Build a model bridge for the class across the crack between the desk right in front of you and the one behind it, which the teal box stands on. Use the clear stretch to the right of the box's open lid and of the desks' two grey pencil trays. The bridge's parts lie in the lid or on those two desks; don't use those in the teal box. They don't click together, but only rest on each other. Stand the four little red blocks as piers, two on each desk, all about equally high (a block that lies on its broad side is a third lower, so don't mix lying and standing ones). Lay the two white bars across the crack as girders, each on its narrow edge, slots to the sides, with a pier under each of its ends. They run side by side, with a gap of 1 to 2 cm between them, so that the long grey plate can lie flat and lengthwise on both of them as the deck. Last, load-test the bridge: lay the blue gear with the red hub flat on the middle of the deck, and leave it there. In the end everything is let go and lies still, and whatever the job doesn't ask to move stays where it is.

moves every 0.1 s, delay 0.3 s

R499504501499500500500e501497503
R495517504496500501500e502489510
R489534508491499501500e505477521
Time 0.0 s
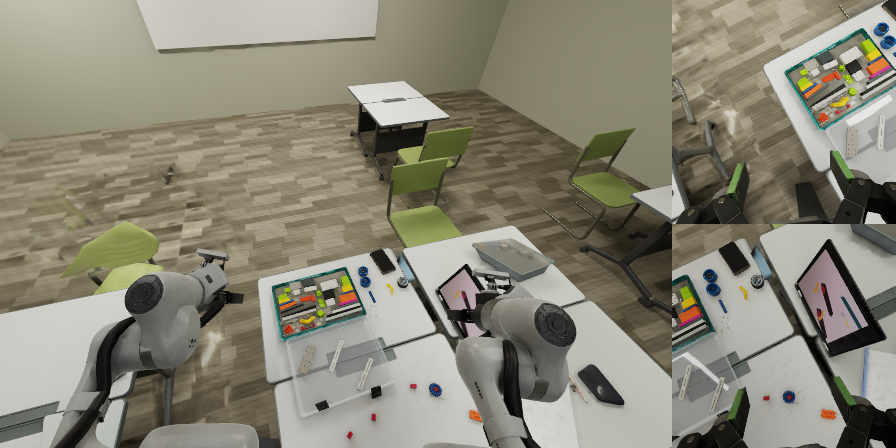C545 R599692346503587550600500493087e577647197 L422689358502587549600502492087e427648207

R484550511488499502500e506467534
R480561509485499502500e507462544
R478571502483499502500e506463552
R475577495482500502500e506464559
R475580487481500501500e504468565
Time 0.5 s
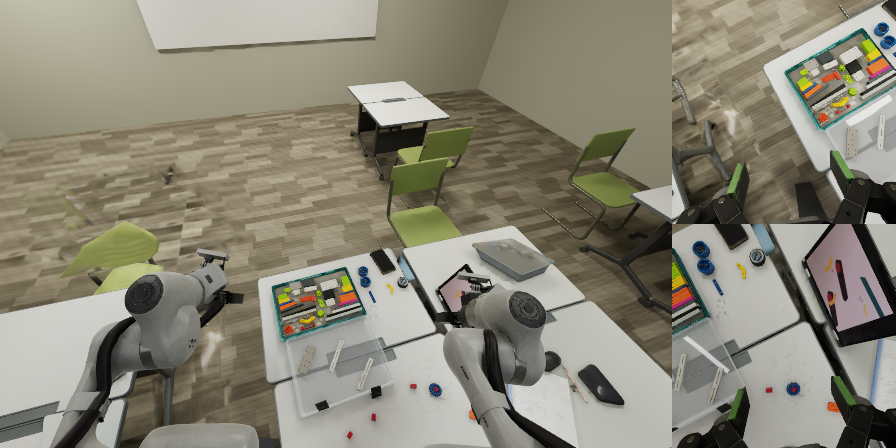C545 R593713348500594533600502495087e579637210 L422689358502587549600502492087e427648207

R476579478480499501500e501474569
R478574471481500500500e499481569
R482567467483500500500e497488565
R485557464485500499500e496494557
R488545467487500499500e495498547
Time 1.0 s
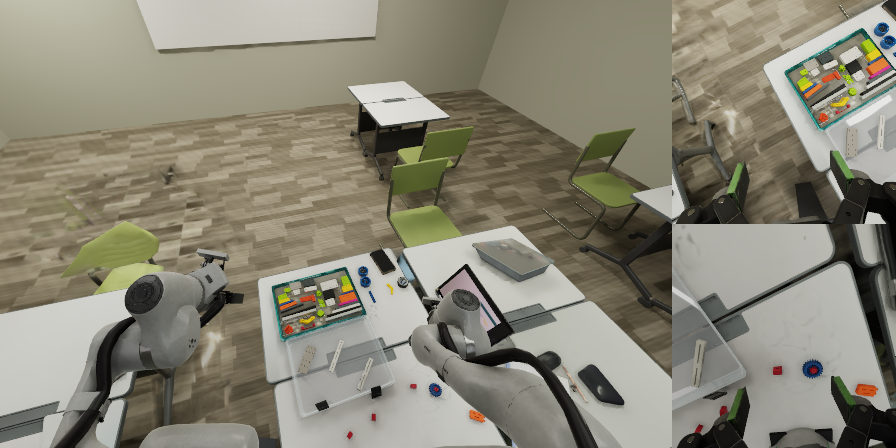C545 R581754337497600496600502495087e582623240 L422689358502587549600502492087e427648207

R491531474491500499500e496500535
R494518485495500499500e498501520
R498506495e499500506
hold
hold
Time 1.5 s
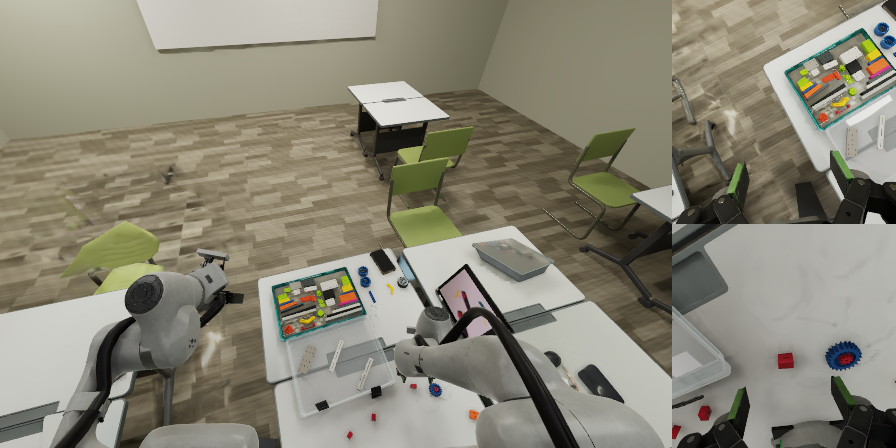C545 R575776322499597475600500496087e580620263 L422689358502587549600502492087e427648207

hold
hold
R501502500500496500460
R501504500500492500460
R500509500500495500460
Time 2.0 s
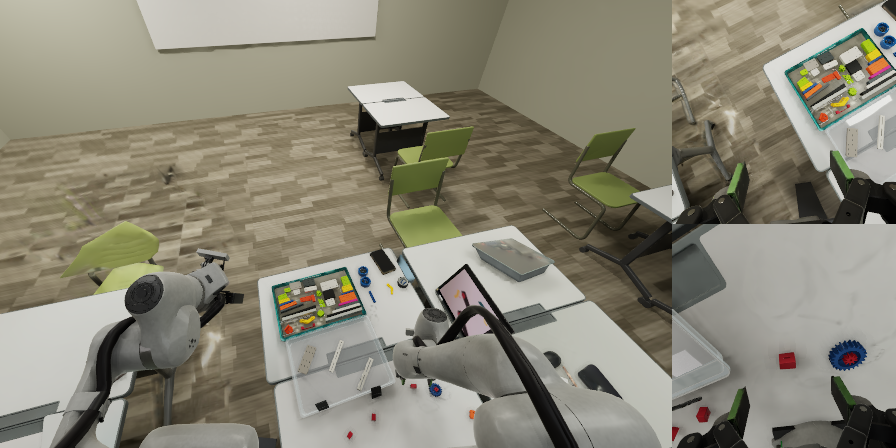C545 R575776322499597475600500495087e580621265 L422689358502587549600502492087e427648207

R500512500500499500466
R500510501500500500475
R500508501500500500483
R499506501500500500493
R500508500
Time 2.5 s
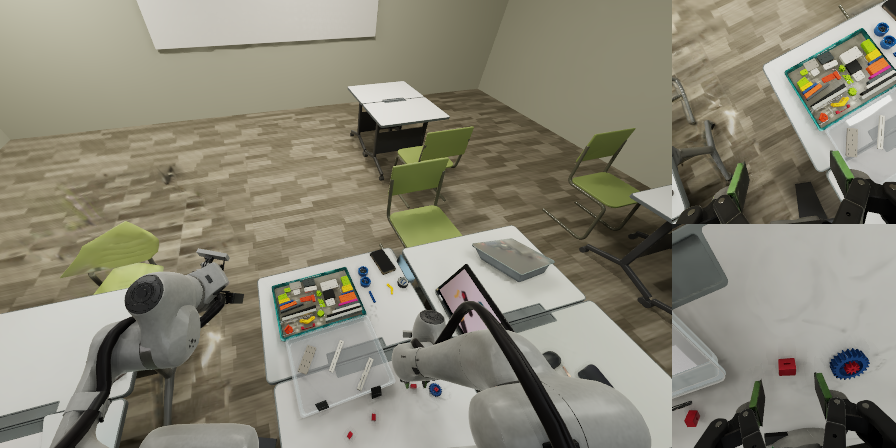C545 R575779321501597475600500503053e580621269 L422689358502587549600502492087e427648207

R499507501
R499507501
R499506501
R500505501
R500504501
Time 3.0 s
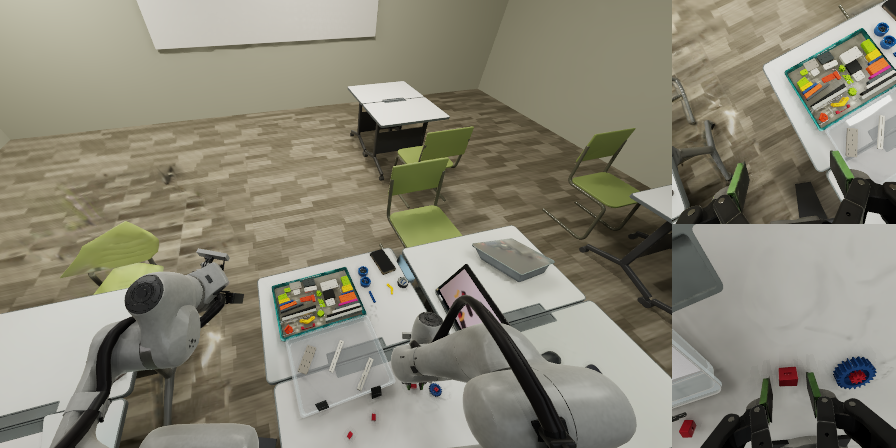C545 R575783322501597475600500503041e579622274 L422689358502587549600502492087e427648207

R500502501501500500460
R500501500501500500460
R500501500500500500462
R500500500500500500471
R500500500500500500480
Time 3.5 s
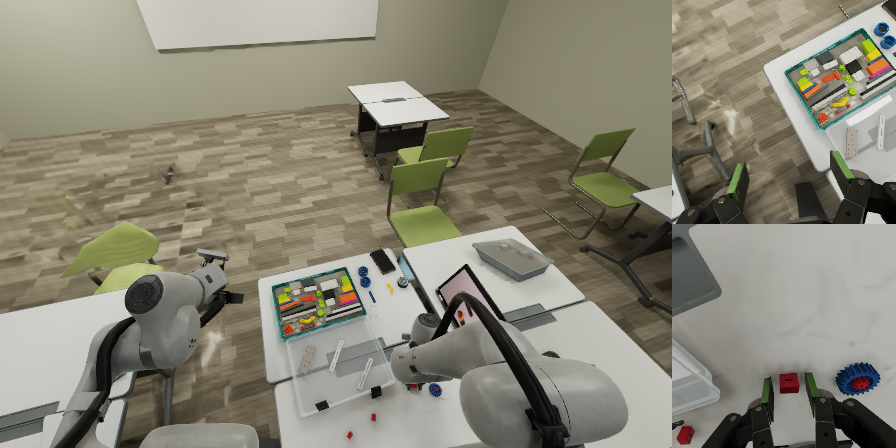C545 R575784322501597475600500503029e579622276 L422689358502587549600502492087e427648207

R500500499500500500480
R500500499500500500480
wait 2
R500489502
R500478503
R502475511500499500490
R504481518499497500490
R507495526499495500490
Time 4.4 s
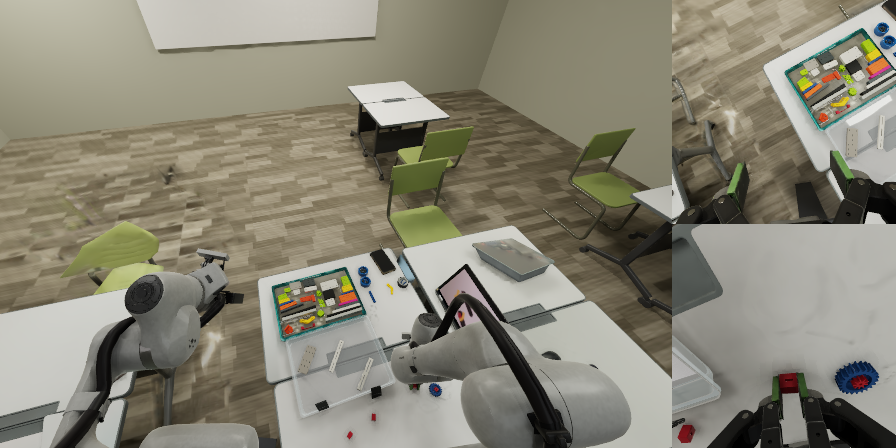C545 R575780323501597476600500503020e579622274 L422689358502587549600502492087e427648207

R510500530499494500490
R512503529500493500490
R513502529499492500490
R512501529499492500490
R510502531499493500490
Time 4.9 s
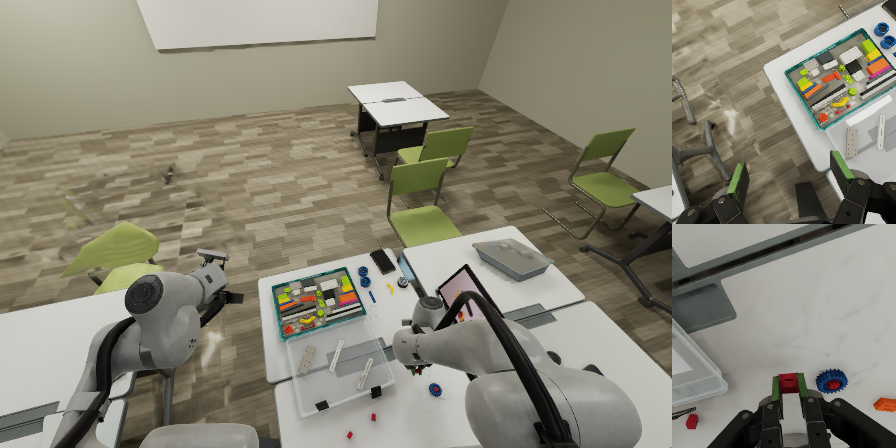C545 R579776335503597476599500512020e580622275 L422689358502587549600502492087e427648207

R509502530500494500490
R509502525500495500490
R506501515500497500490
R504501509499498500490
R502500509499497500490
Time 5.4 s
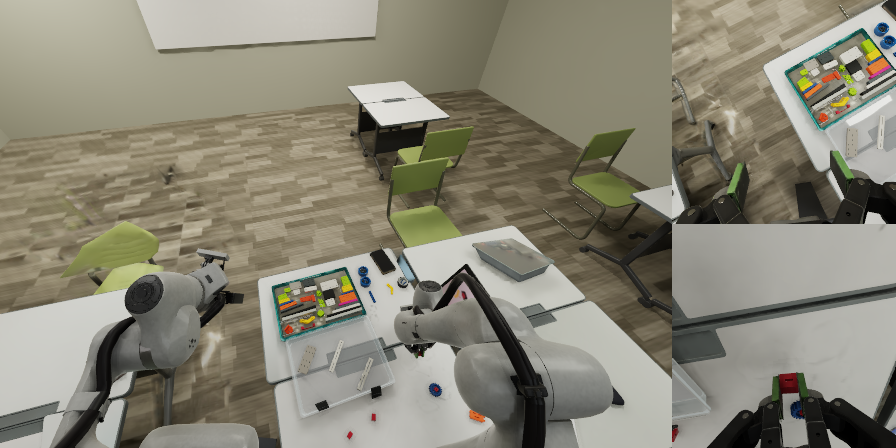C545 R584777350506597476597500525020e581625285 L422689358502587549600502492087e427648207

R502504507
R501508503
R500511499
R500510501
R500507501
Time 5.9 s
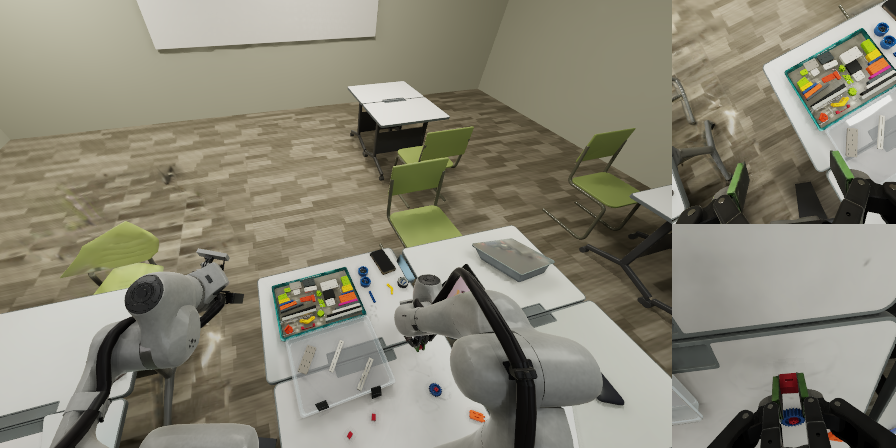C545 R586778353507597475596500528020e581627289 L422689358502587549600502492087e427648207

R500506501
R500506501
R500507501
R500506501
R501505502
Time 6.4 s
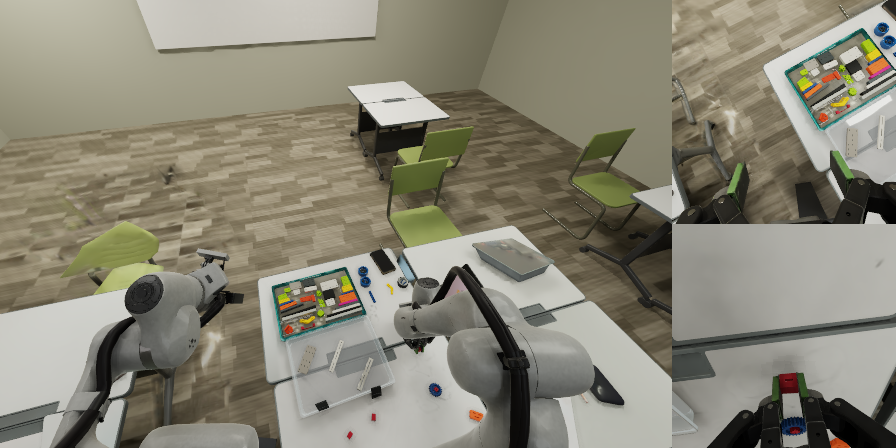C545 R586781353507597476596500528020e581628292 L422689358502587549600502492087e427648207

R501504502
R500504501
R500502501
hold
hold
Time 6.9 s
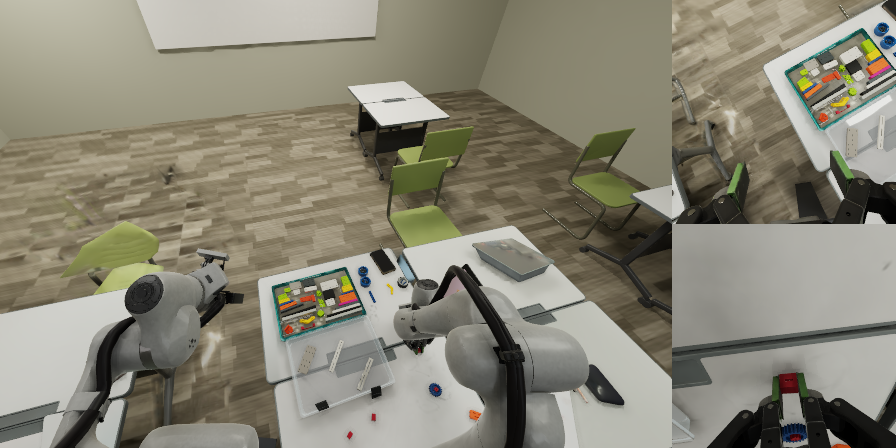C545 R586784353507597476596500528020e581629294 L422689358502587549600502492087e427648207

hold
R500500500500500500514
R500500500500500500512
R500496500500500500512
R500493500500500500505
R500476500
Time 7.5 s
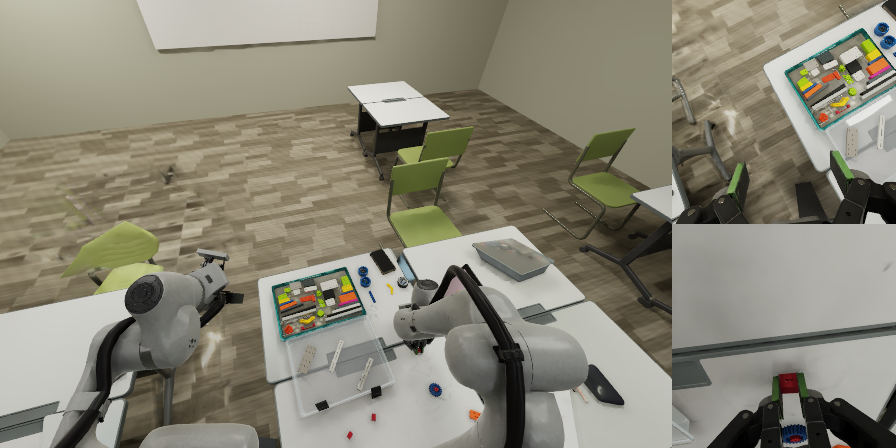C545 R586784353507597476596500528026e581628293 L422689358502587549600502492087e427648207

R500462499
R499465498500500500506
R499479497500500501506
R499496498500500501505
hold
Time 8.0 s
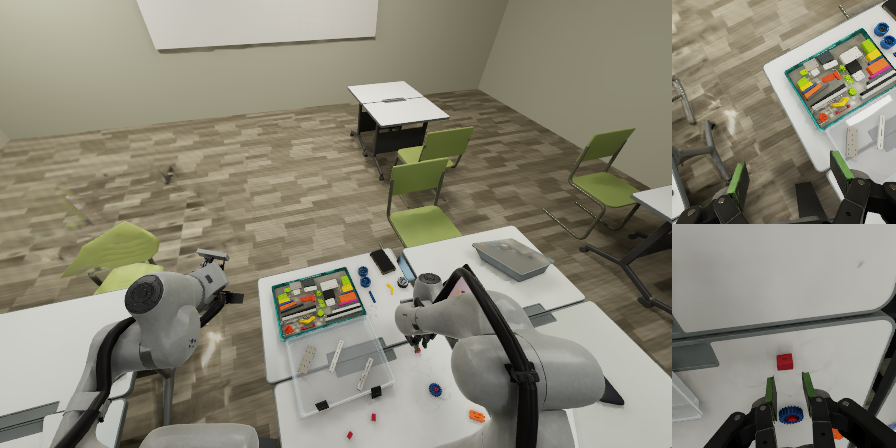C545 R586771354508597476596499528033e581626287 L422689358502587549600502492087e427648207

hold
hold
hold
hold
hold
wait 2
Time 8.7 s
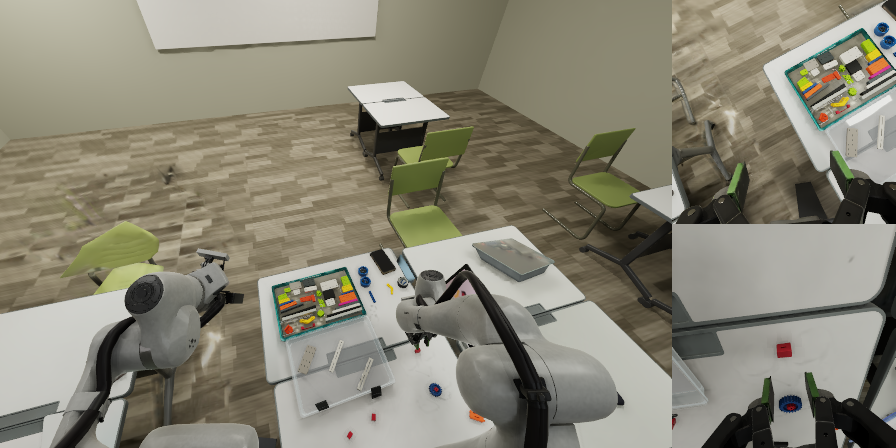C545 R586770353507597476596500528038e581624282 L422689358502587549600502492087e427648207

R494496493499502500500
R488492486498504500500
R482487479498505500500
R480486477498505500500
R479489475497506499500
R478492475497506499500
R478496475497506500500
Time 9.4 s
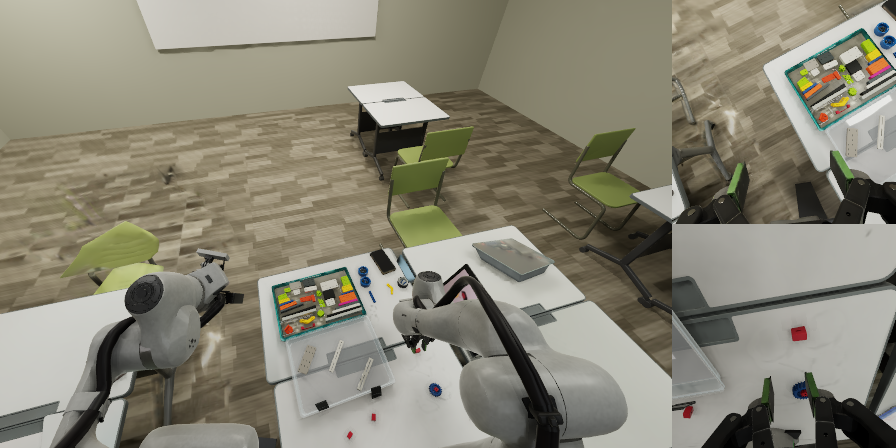C545 R579766346505596473598501521038e580622276 L422689358502587549600502492087e427648207

R478498474497507500500
R478500474497507500500
R477500475497506500500
R477500474497506500500
R477499474497507499500
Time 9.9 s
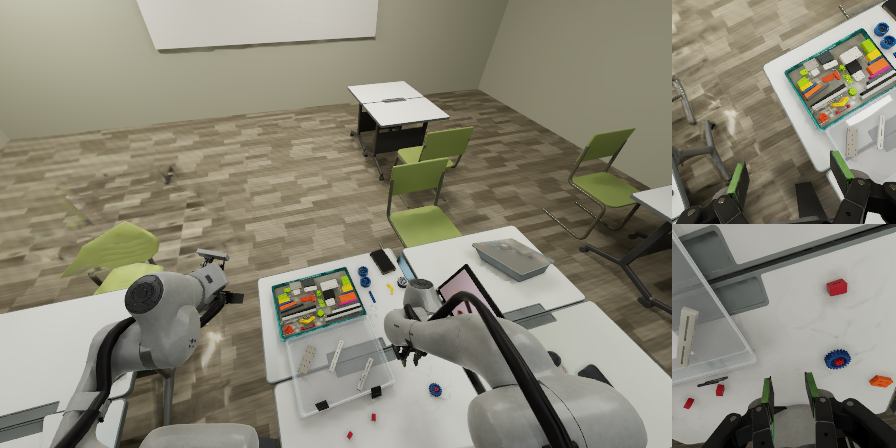C545 R567763332502594467600501509038e579621267 L422689358502587549600502492087e427648207

R475500476497507499500
R474500478497507500500
R472500481497507500500
R472500482497507500500
R474505481497506500500
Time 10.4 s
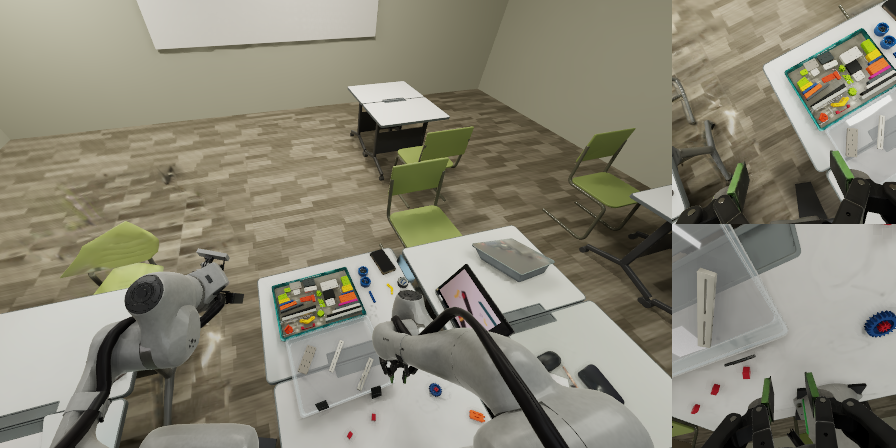C545 R554763319498592461600501497038e578620261 L422689358502587549600502492087e427648207

R478510479498506500500
R484516478498505499500
R488517479499504499500
R492513486499503500500
R494510489500503500500
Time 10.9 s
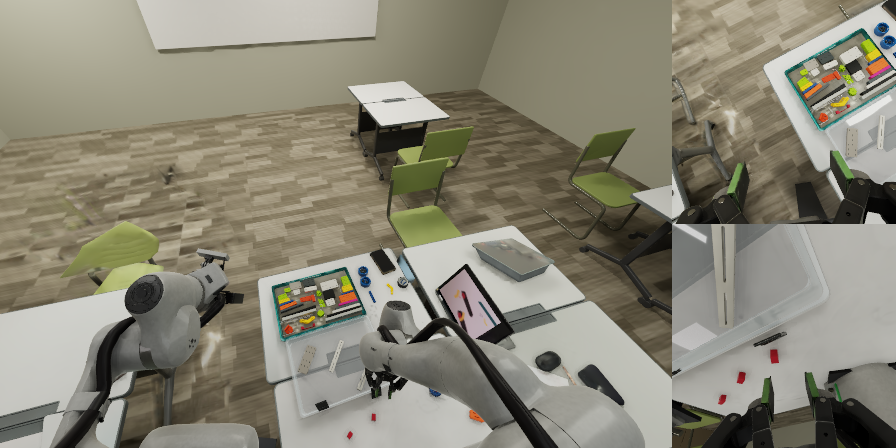C545 R542766308493590457599501486038e576620261 L422689358502587549600502492087e427648207

R494509490
R494509490499502500500
R495508493
R497506496
R497504496
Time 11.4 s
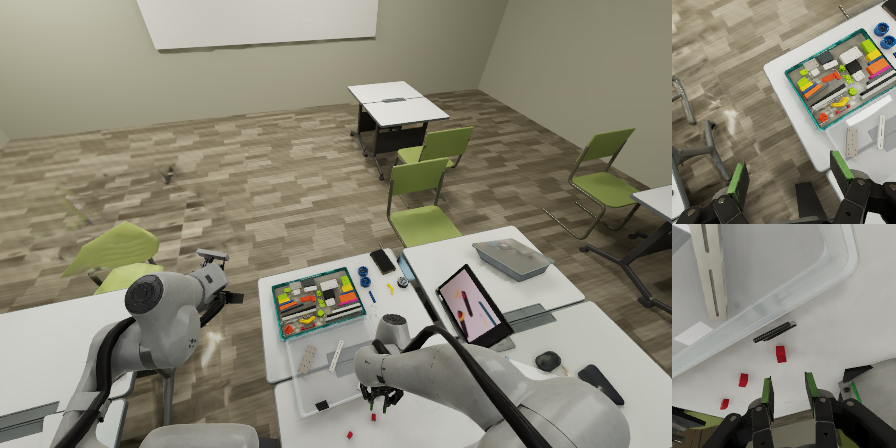C545 R538772301492589456598500482038e575620262 L422689358502587549600502492087e427648207

R497504495500501500500
R497504496
R498505496500502500500
R497505496
R499503498
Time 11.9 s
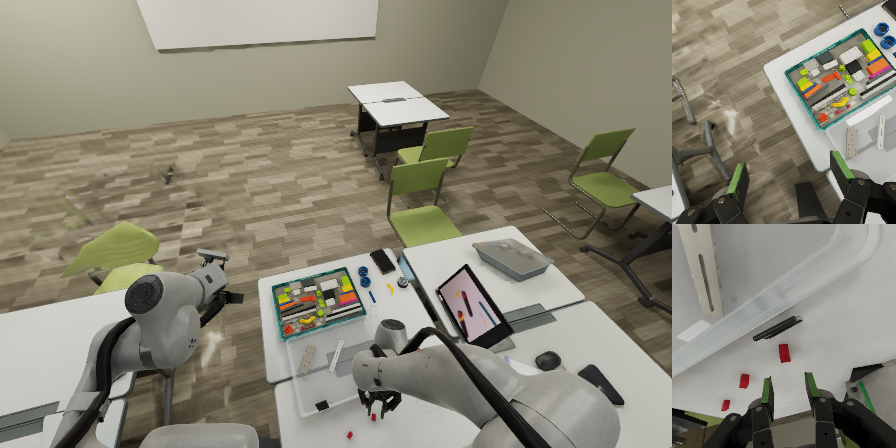C545 R537774299491589455598500480038e574621264 L422689358502587549600502492087e427648207

hold
hold
hold
R500508501500499499500
R500514501500498499500
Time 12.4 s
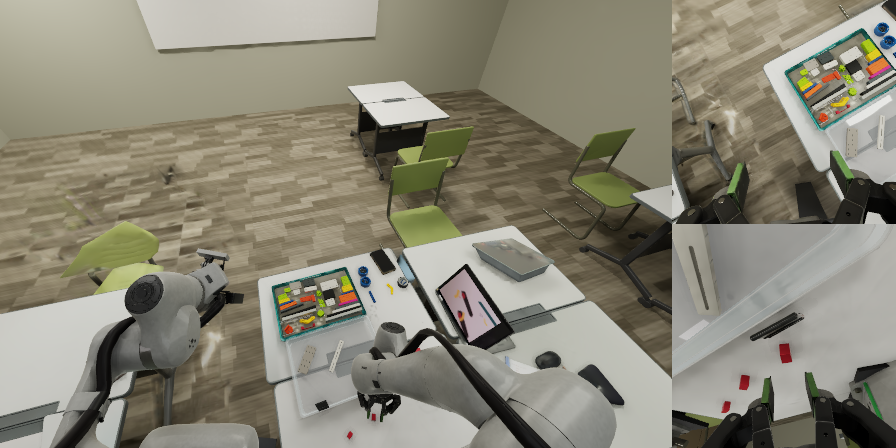C545 R536775298490589455598500479038e573621265 L422689358502587549600502492087e427648207

R499515501
R499510501
R499507500
R499508500
R499508500
R499507501
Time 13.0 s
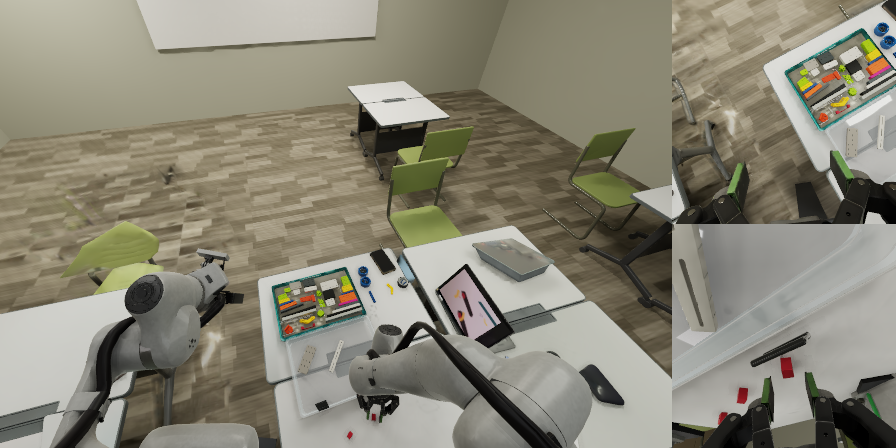C545 R536780298491589455598500480038e571622271 L422689358502587549600502492087e427648207

R499506500
R499505500
R499504500
R499502501500499500462
R499501500500499500462
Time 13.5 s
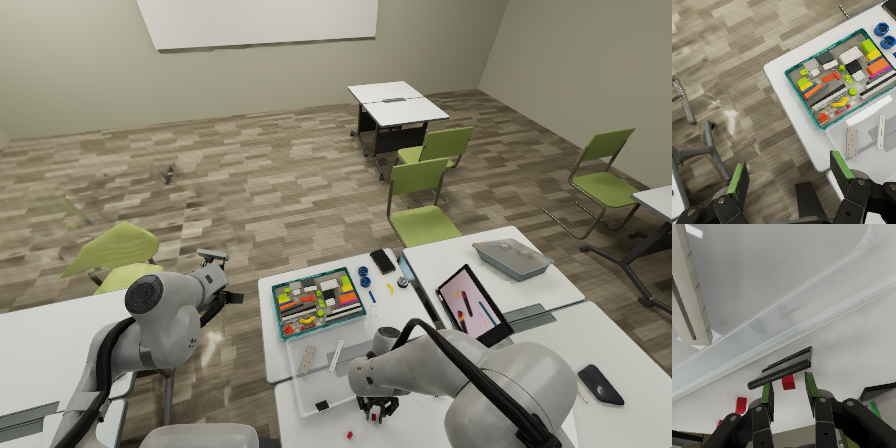C545 R536784298492589455598499480038e569623275 L422689358502587549600502492087e427648207

R499500501500500500465
R500500500500500500474
R500500500500500500483
R500500500500500500488
R500500500500500500488
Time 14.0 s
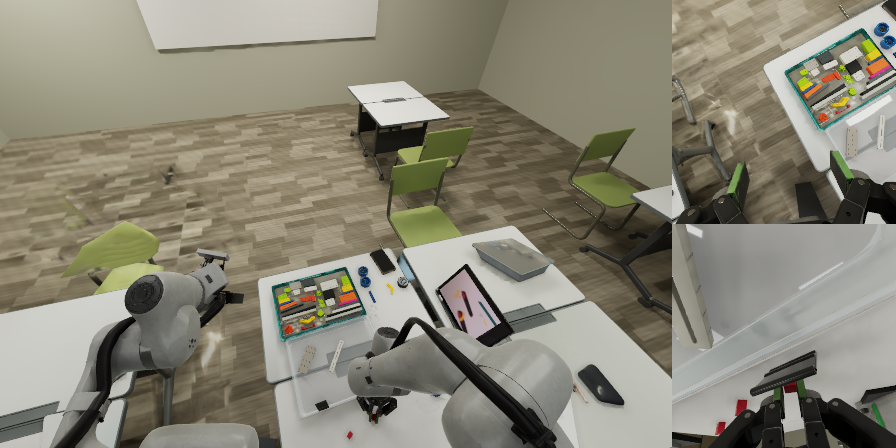C545 R536784298492589455598500481014e569623276 L422689358502587549600502492087e427648207

R501487502500501500488
R502474504
R506466511500503500490
R510470517500506500490
R513479524499508500490
R513482527499508500490
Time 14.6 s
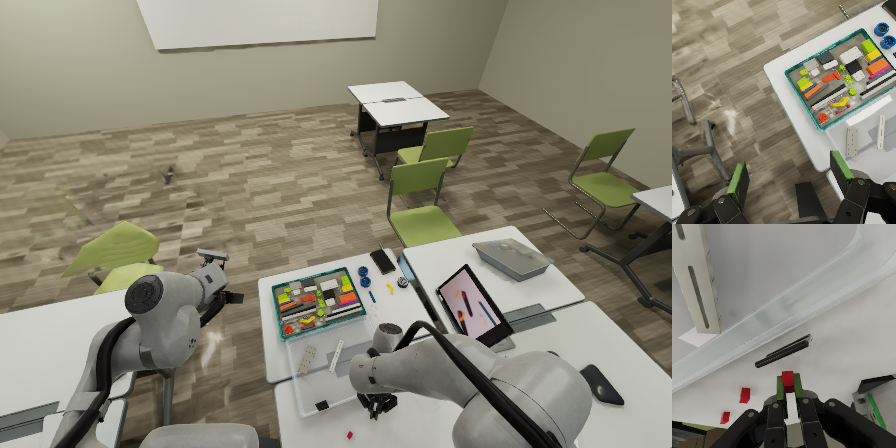C545 R536775300490589456598500478012e572622269 L422689358502587549600502492087e427648207

R513483527499508500490
R513483525500509500490
R518486523500510499490
R522490521499511499490
R527495518499513500490
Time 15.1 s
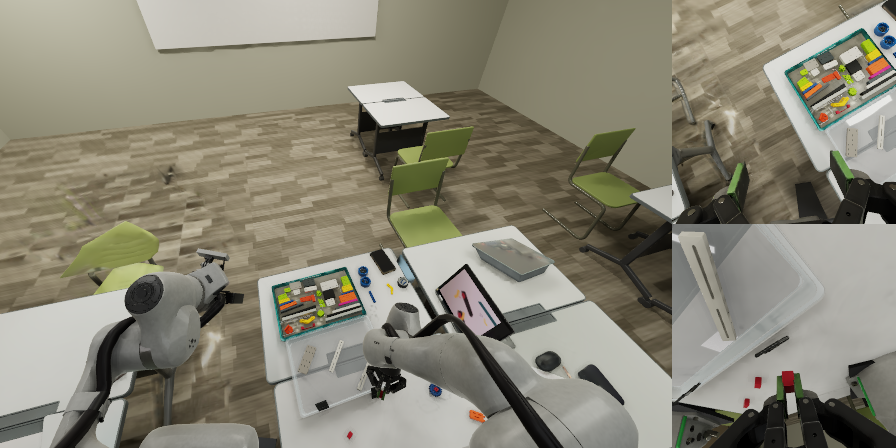C545 R543766314482589458593501463012e577620263 L422689358502587549600502492087e427648207

R530498517500514500490
R530501516500514500490
R528501517500514500490
R527501520499515500490
R526500522500515500490
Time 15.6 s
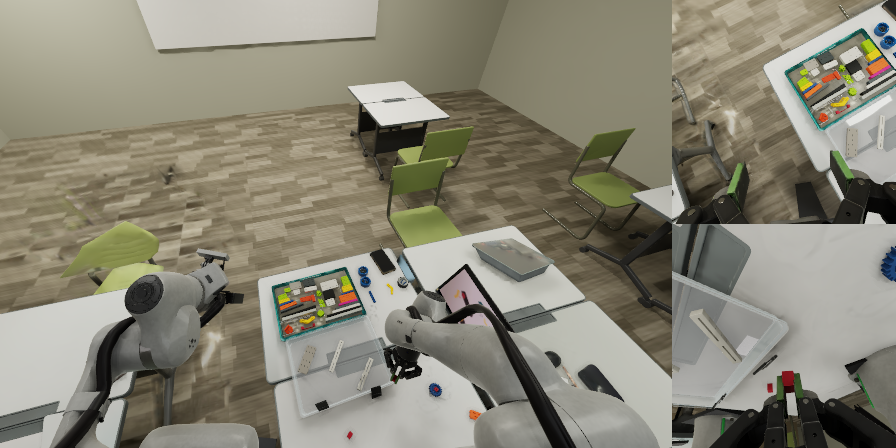C545 R557763324473589463581500441012e580620264 L422689358502587549600502492087e427648207

R525500524500514500490
R524500524500514500490
R523501525500514500490
R522501525500513501490
R521506524500512501490
